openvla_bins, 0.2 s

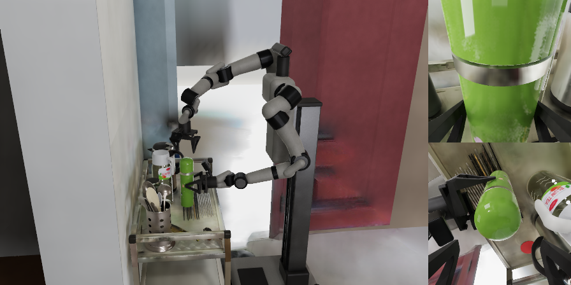R -130 33 1807, 1 93 36, -94 -11 33, 80. L -119 189 1860, -99 4 13, 11 -34 93, 65. Camera 957, 0 -94 -34

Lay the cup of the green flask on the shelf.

128 128 129 128 128 128 227 128 129 129 128 128 128 69
